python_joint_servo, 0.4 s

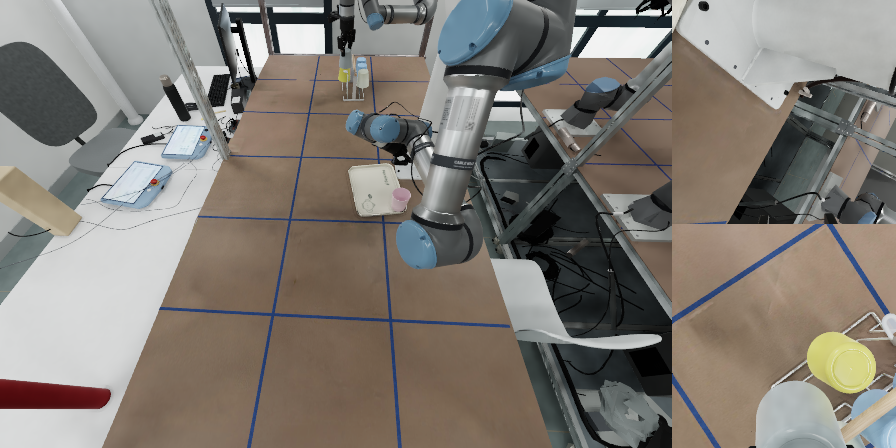R joints 70 -100 130 -101 130 59, 383 -581 262, 0 0 -100, -55 -83 0, 62. L joints -27 -104 -127 -52 -162 9, 91 233 228, -83 -13 -54, -42 -50 76, 42. Camera 377 1054 914, 3 -58 -82, -100 -4 -1
right.servo_j([1.229, -1.749, 2.265, -1.771, 2.275, 1.035])
right.gripper.move(0.062)
left.servo_j([-0.473, -1.822, -2.222, -0.901, -2.835, 0.162])
left.gripper.move(0.042)

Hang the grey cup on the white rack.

right.gripper.move(0.040)
left.servo_j([-0.352, -1.618, -2.326, -1.311, -2.285, 0.078])
